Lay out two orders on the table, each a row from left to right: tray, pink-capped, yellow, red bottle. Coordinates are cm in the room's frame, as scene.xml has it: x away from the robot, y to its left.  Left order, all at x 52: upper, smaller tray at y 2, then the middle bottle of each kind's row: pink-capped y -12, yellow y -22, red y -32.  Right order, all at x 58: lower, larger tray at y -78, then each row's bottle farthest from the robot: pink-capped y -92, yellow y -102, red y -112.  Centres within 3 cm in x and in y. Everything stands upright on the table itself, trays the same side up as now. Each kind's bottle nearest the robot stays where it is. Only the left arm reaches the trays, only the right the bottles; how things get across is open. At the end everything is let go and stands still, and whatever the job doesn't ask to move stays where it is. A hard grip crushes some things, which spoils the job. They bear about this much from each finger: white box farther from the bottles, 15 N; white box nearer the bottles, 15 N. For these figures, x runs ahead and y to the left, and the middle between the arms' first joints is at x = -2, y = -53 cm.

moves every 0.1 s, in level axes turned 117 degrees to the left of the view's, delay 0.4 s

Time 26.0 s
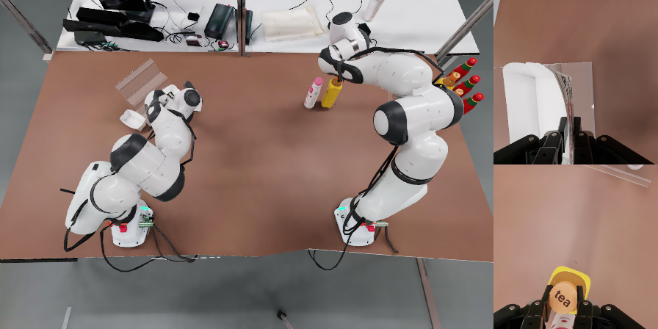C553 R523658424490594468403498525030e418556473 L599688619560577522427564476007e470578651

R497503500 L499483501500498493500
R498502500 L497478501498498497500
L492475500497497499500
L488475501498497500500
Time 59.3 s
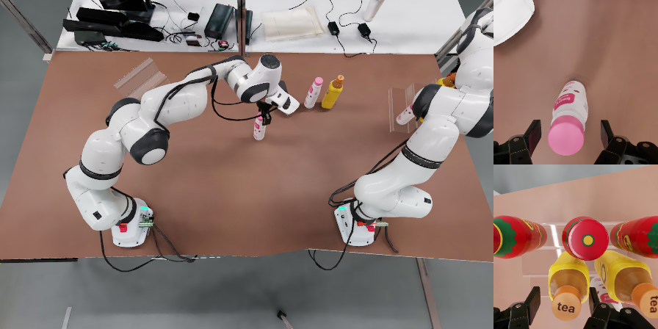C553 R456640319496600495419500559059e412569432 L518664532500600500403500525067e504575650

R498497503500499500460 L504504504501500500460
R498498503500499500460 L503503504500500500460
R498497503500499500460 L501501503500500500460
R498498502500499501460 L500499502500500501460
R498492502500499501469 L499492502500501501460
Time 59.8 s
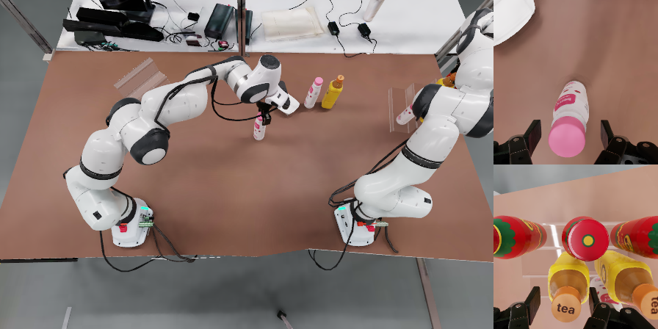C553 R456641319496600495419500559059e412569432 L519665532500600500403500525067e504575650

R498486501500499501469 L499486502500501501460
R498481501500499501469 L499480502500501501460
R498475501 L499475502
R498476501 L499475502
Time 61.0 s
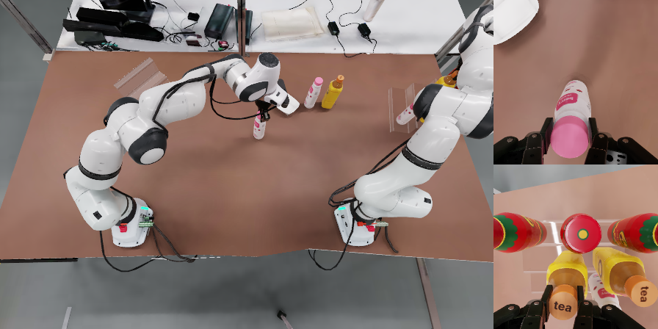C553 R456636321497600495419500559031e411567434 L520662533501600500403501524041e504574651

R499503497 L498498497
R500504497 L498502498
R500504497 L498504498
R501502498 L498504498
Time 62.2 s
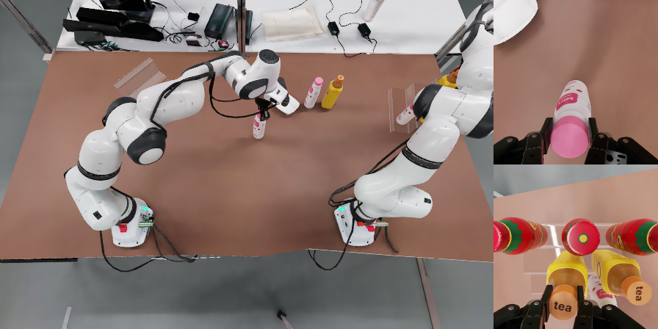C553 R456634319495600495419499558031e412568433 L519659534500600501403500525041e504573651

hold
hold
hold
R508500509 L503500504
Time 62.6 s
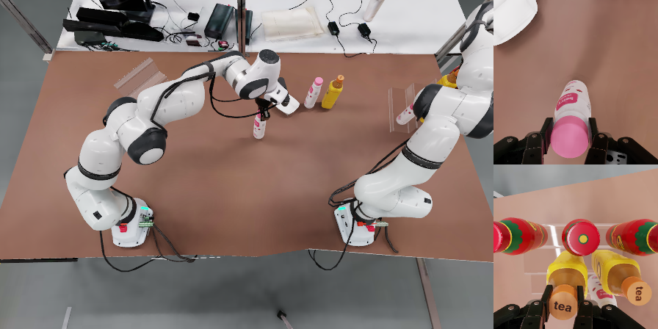C553 R456634319495600495419499558031e412568433 L519659533500600500403500525041e504573651

R515500516 L506500508
R531500536 L513500517
R545500554 L519500527
R555500573 L526500541
R557499584 L531498553
R551499592 L534495563
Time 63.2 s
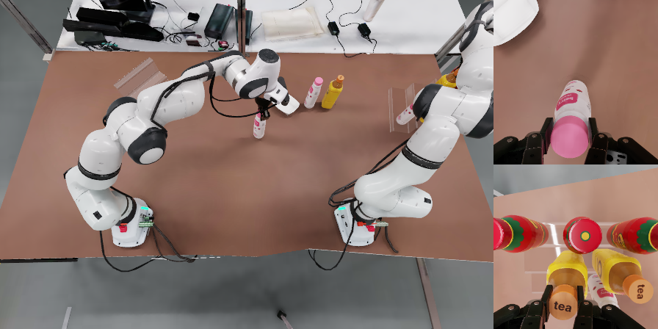C553 R458634321496600495418499557031e413567435 L521659533500600500403500525041e505573652

R542500595 L535494569
R531502598499500498490 L534494572
R524505600499498498490 L532495572
R517507602499496498490 L531496571
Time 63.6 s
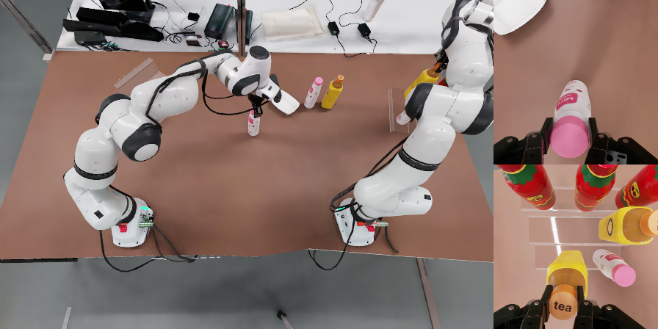C553 R477634340495600495418498557031e414563443 L530661541499600500403499525041e507568656

R513509604500495498490 L530497570
R509511605499494498490 L530498569
R506512605499493498490 L530498568
R502513605499492498490 L529498567
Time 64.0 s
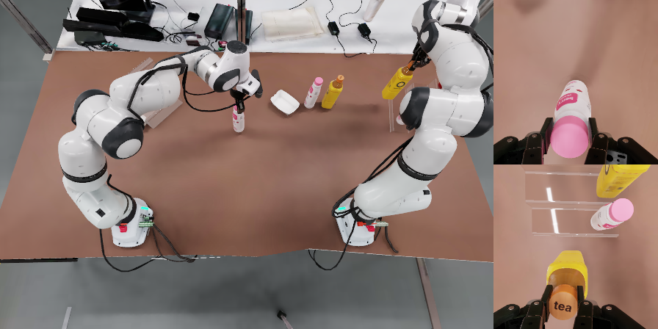C553 R490634366495600495417498555031e410555456 L543660556499600501403499525041e509560667

R500513605499492498490 L529497566
R498514604499491498490 L528497566
R496514603498491498490 L528497565
R496515601498490498490 L527497564
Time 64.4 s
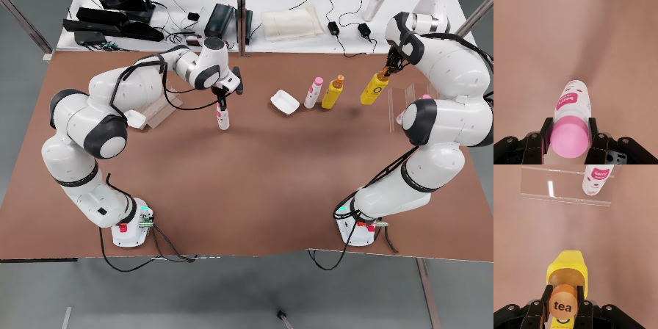C553 R496637395495600495413498549031e401549465 L555660572499600501403499525041e510554676

R495515600498490497490 L526497564
R495515599498490497490 L526497563
R496515598498490497490 L525497562
R497514597498491498490 L525497561
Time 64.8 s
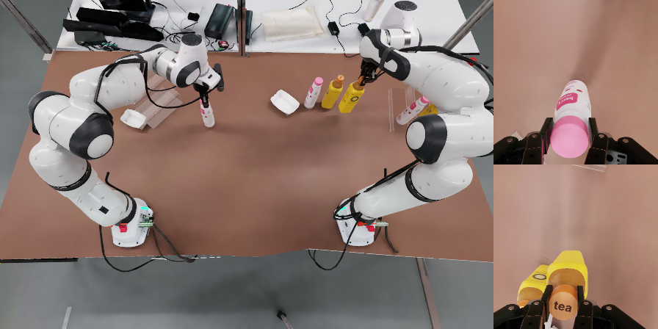C553 R498641425495600496408497539031e393546472 L567660588499600501403499525041e510550684

R499514596498491498490 L525497561
R501513595499491498490 L524497559
R504513595499492497490 L523498557
R508513594500492497490 L519499551
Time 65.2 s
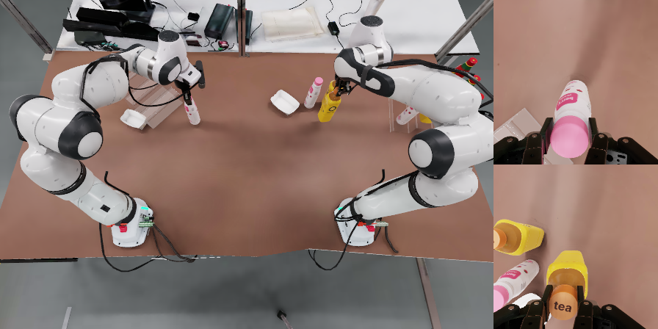C553 R500645451496600495404498529031e389545476 L577660602499600501403499525041e510548690

R512514595500493498490 L515500546
R518515595501494499490 L510502538
R525513595501495499490 L505504532
R531511593501495500490 L501506525
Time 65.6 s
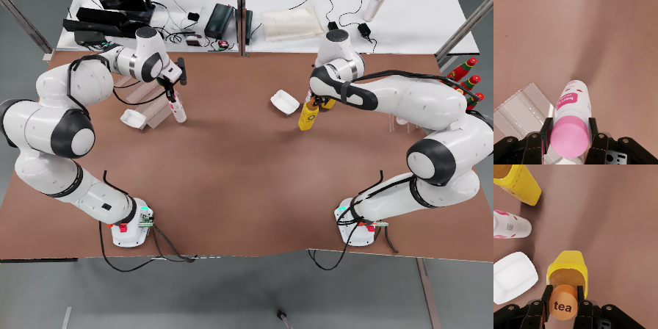C553 R503648479497600493402499519031e389545480 L589660617499600501403499525041e511546695

R535510591501496500490 L497508520
R532517575 L494509515
R526523560 L493510512
R516526535 L493509510
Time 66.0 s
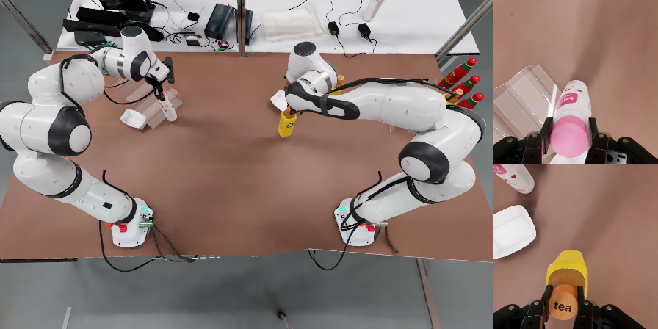C553 R507650507499600492401500510031e395547484 L596661627499600501403499525041e512546697

R508525518 L493509509
R503516507 L494506508
R501507504 L494505508
R500501504499501498490 L494503507
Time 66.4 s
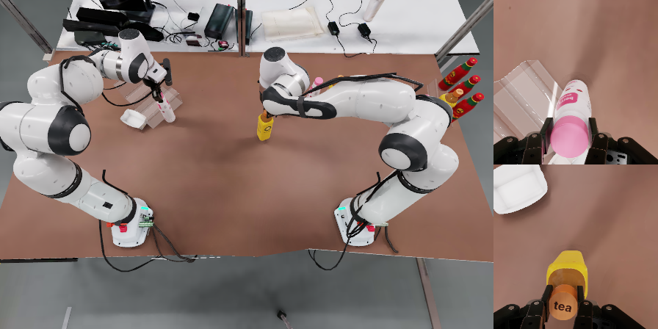C553 R516656531499600495400499506031e409551488 L596663629499600501403499525041e512546697

R498501504 L494503507
R498501503 L494503507
R498501503 L494503507
R498501504 L495502507
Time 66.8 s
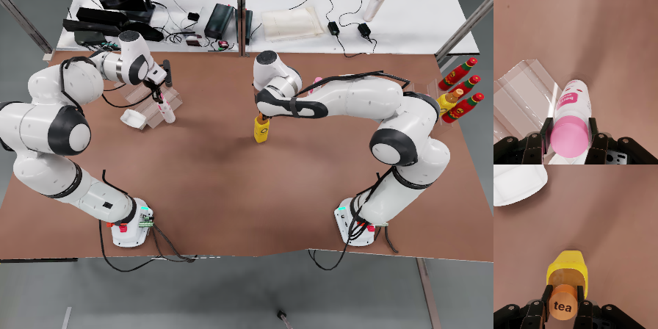C553 R517660532498600494400498506031e413554490 L596664630499600501403499525041e512546697

R497501504 L495500505
R496502503 L495499505
R496502501 L496499504
R497502499 L496499503
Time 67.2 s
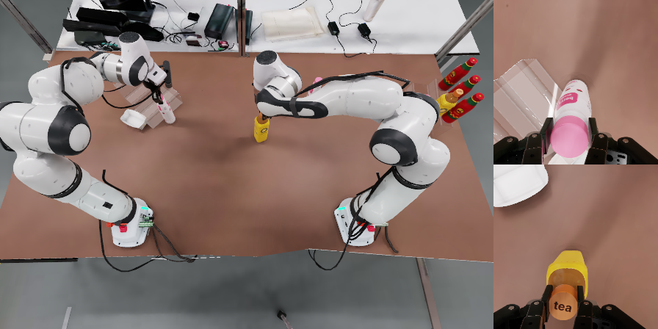C553 R518659532498600494400499507031e413554490 L596665630500600500403499525040e512546698

R498500498 L497499501
R498500498 L498499499
R498500497 L499499498
R498500498 L500499498
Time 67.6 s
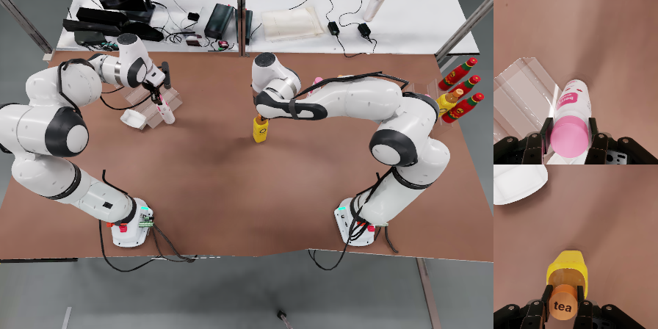C553 R517660533499600494400499507031e413554490 L595665632500600500403500525040e511545699

R498500498 L500499498
R498500498 L500499498
R498500498
R499500498
R499500498
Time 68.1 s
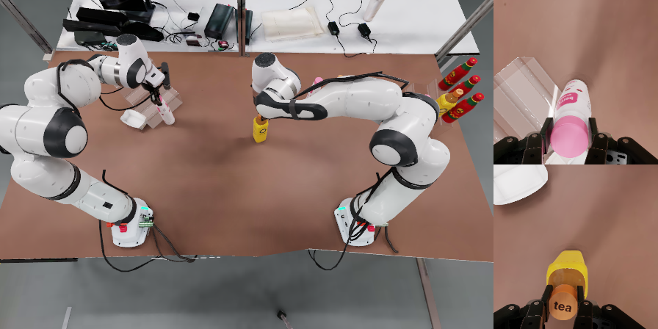C553 R517660533499600494400500507031e413554490 L595665632500600499403500525040e511545699

hold
hold
hold
hold
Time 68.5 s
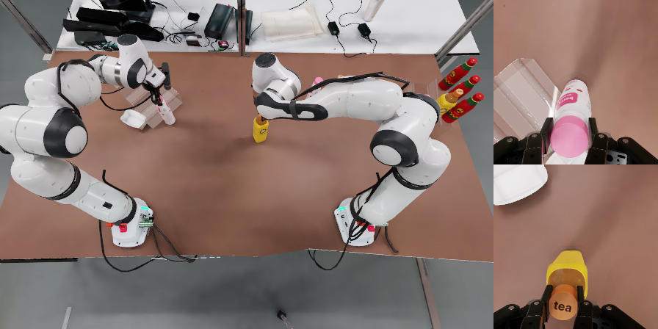C553 R517660533499600493400500507031e412553490 L594665631500600499403500525040e511545699

R500501498500500500528 L502500500501499500527
R500501499500500500528 L502500500501499500527
R500491499500500500528 L502495500501499500527
R500481500500500500522 L501491500501499500521
R496467492500500500514 L499483502501499500508
R493456485499500501505 L498477503
R485457462500500502505 L493474497
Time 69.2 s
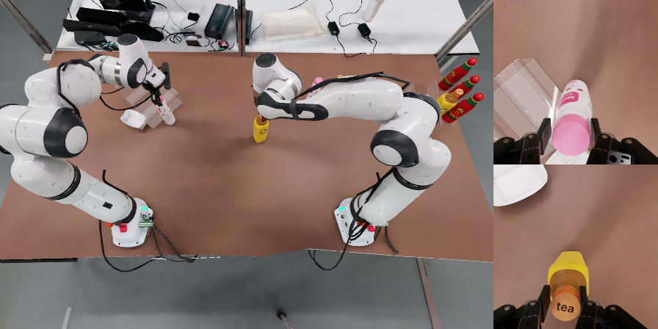C553 R517659533500600493400500507043e412553490 L595665631500600499403500525052e511545700

R479462442500500502500 L488473491
R473475425501501502500 L478479478
R466486417502503503500 L470485468
R461493417502504503500 L464494459503500499492
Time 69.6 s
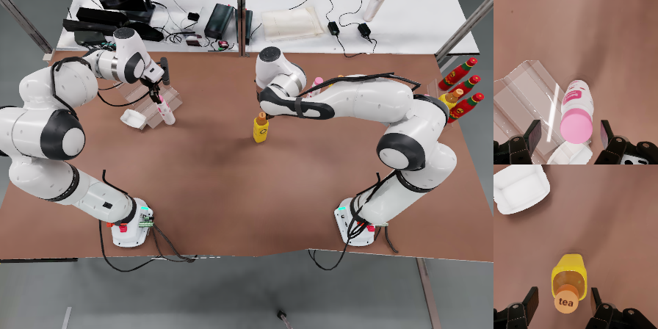C553 R516650529501600492400502509064e407551488 L595658630500600499403500525067e509545701

R460494420503504503500 L462500455503500499492
R460494424503505503500 L462505454503500499492
R462493425503505502500 L464507454503499499500
R464492424503505502500 L466509454503499499500
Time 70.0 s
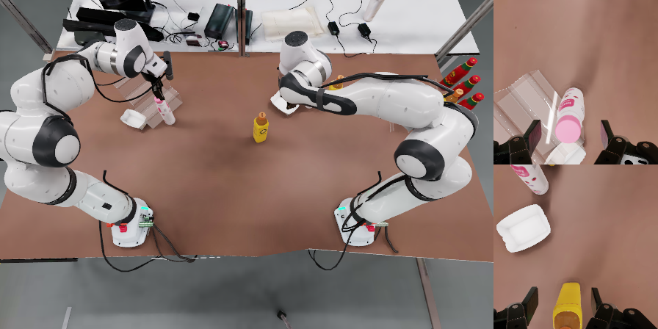C553 R511640504501599488401502512064e395547484 L589648623499600497403500525067e506544703

R465491423503505502500 L467511452503499500500
R466491421502505502500 L468512450504499500500
R468491420501506501500 L468514448504499500500
R469491418499506501500 L468514447503499500500
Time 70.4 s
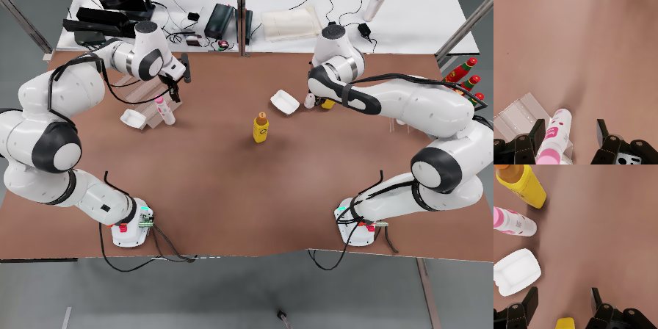C553 R499638473498599488402501520064e382545480 L574645607500600497403501525059e504544701

R470490418499506502500 L468515446503499500500
R470490418499506502500 L467514446503499500500
R471490418499506502500 L467514446503499500500
R473489417499506502500 L467514446503499500500
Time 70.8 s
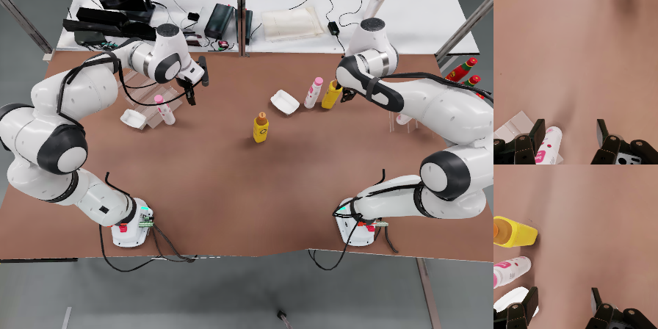C553 R490635450497599489404500527064e375544478 L563644595500600497403501525059e504545697

R475487415499506502500 L467515445503499500500
R477486414499506502500 L467516445503499500500
R479486411499506503500 L468516444503499500500
R481489409499506504500 L468517444503499500500
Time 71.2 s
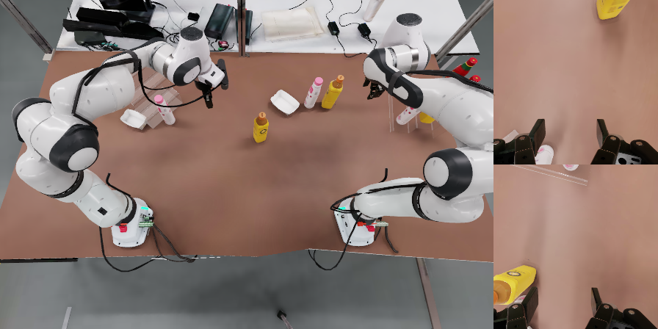C553 R479632423495599487407500536064e372545477 L551643580500600497403501525059e504547689

R483491407499506504500 L468517443503499500500
R484492405499506505500 L468518443503499499500
R484492404499505505500 L468518442503499499500
R485493403500505505500 L471519444503499498500e507539447
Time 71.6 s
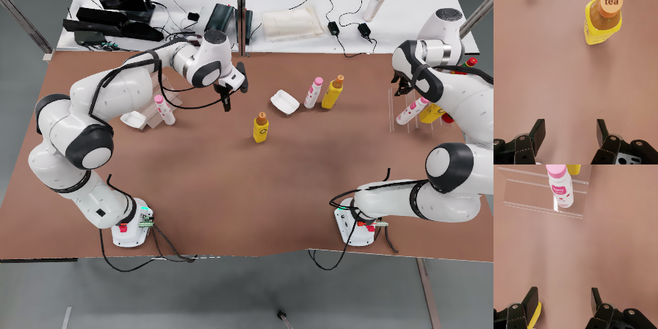C553 R466627395495599485411503545064e373545474 L537642564499600497403500525059e504551679

R486493403500505504500 L473520446503499498500e506542448
R488495404501505503500 L479520452
R489497404502504502500 L484520458
R490499404502503502500 L492520467
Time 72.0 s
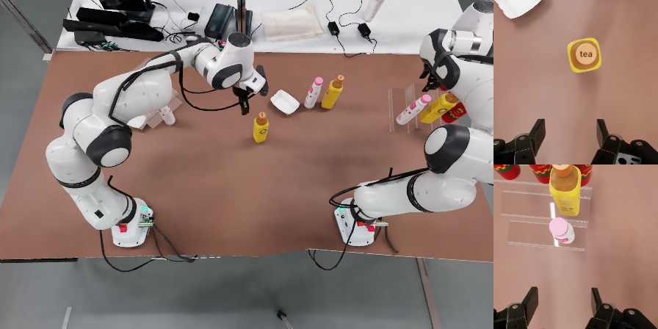C553 R456624367492598482415503552064e381546468 L525642549499600498403499526059e504558668

R490501402502503502500 L495520474
R494503408 L499519482
R497505414 L502519487
R504507432502498502500 L504519491
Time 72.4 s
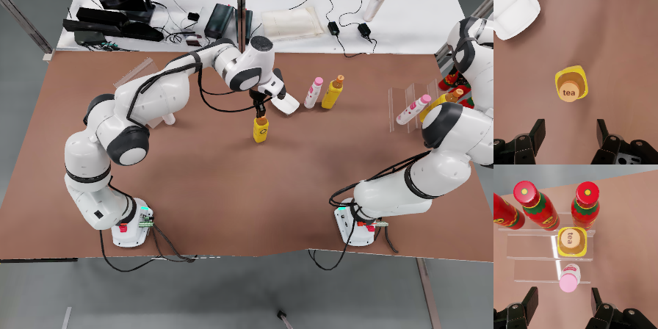C553 R447621344490598482418502557064e391549458 L517642539499600499403499526059e504564660

R509507447502497501500 L505519493
R516507467501496501500 L504519494
R520506482501495500500 L504520495
R522505492502495500500 L503518495
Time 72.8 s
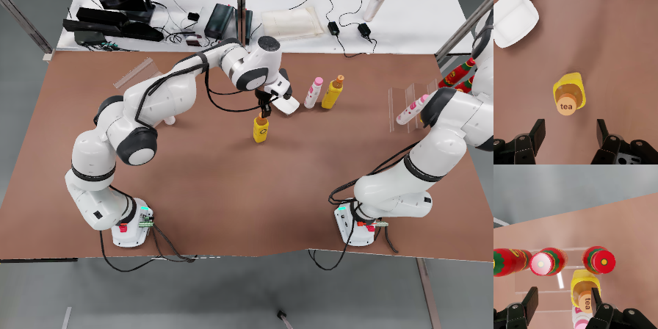C553 R437620316488598483421501562064e402558441 L516642535499600499403499526059e504568655

R521505497502496499500 L502513495
R520506498502496499500 L502506496
R519507497502496498500 L501500498
R516507496502497499500 L501496500
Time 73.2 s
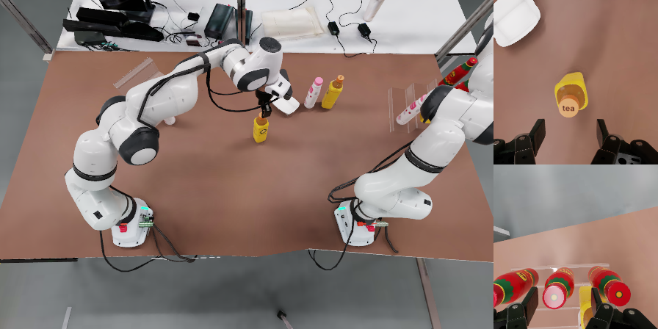C553 R436621309486597482421500562064e406565433 L516644535500600500403500525059e504570654

R512504496 L501496502
R506500495 L500497503
R502497496 L500499504
R498496498 L499499504
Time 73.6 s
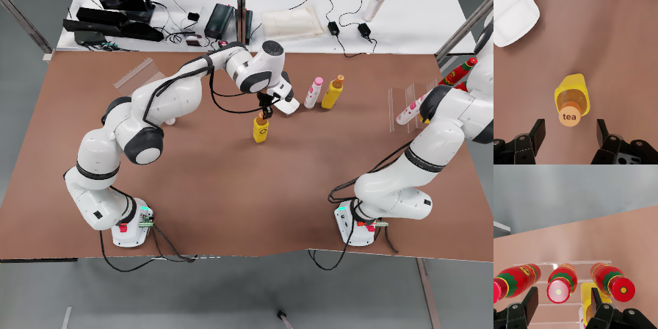C553 R440622309488598484420500560064e407566432 L517648533500600501403500524059e504572652

R497496500 L499499504
R497498501 L499499504
R499499502 L500499504
R500500503 L500500504
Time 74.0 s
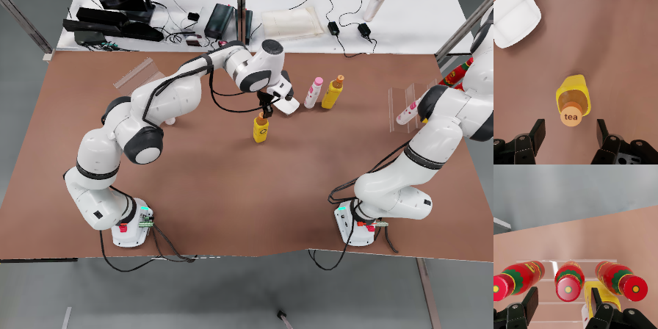C553 R442623308487598484419499559064e409569430 L517647533500600500403500524059e505572652

R500500503 L500500504
R501500503 L500501504
R501500503 L500501503
R500500503
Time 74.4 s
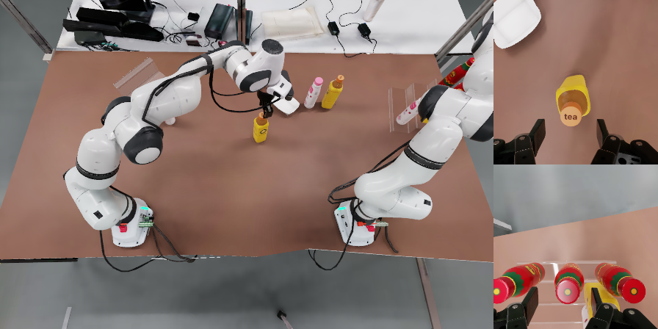C553 R441622307488598483419500559064e409569430 L517647533500600500403500524059e504572652

R500500503
R501500503
R500500503
R500500503 L501500498
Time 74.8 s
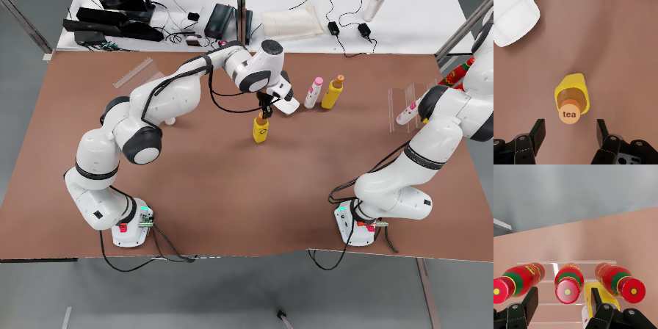C553 R441622307488598483419500559064e409569430 L516647534500600501403500525059e504571653

R500500503 L500500498
R501501503 L500500498
R501501503 L500500498
R501501502 L500500498
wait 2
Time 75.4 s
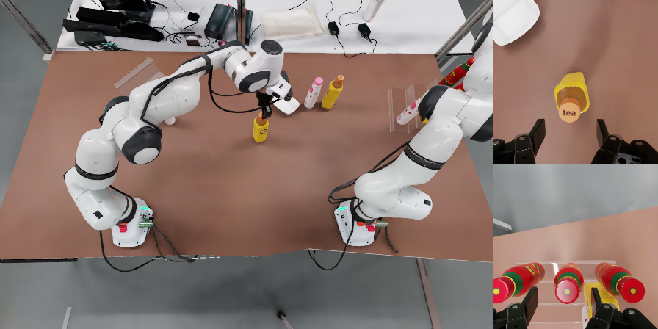C553 R441622308488598484419500559064e408569430 L517647534500600501403500524059e504571653

hold
R500500498
R500500498
R500507498 L501508498
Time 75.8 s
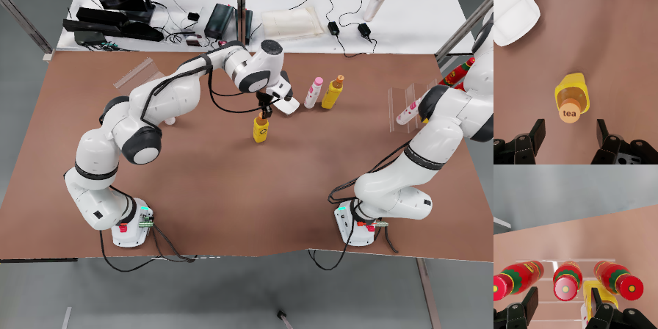C553 R441622309488598484419500559064e408568431 L517647534500600500403500524059e504571653

R500515499 L502516497
R499527499 L503530497
R499535500 L503542497
R498532501 L502541497
R498525502 L502535497
R498513501 L502521497
R498504501 L502511497
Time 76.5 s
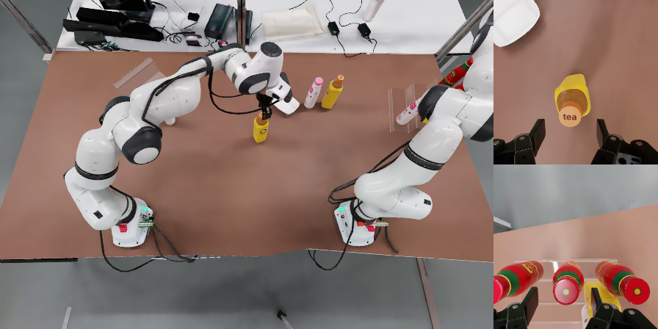C553 R441627308488598484419500559064e409568431 L517650534500600500403500524059e505571653

L502504498
R499497499 L502503498
R499498498 L502503498
R499499498 L502503498
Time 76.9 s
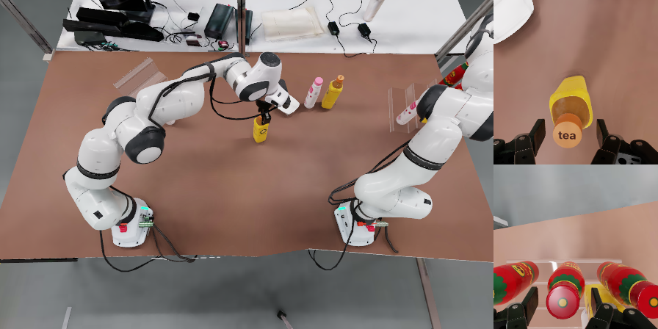C553 R441636309488598485419499558064e409567432 L517660534500600501403500525059e505573652

R499500498499501501460 L502504498500500500460
R498501499499501501460 L502504498500500500460
R498500499499500501460 L502503498500500500460
R498499499499500501460 L501502498500500500460
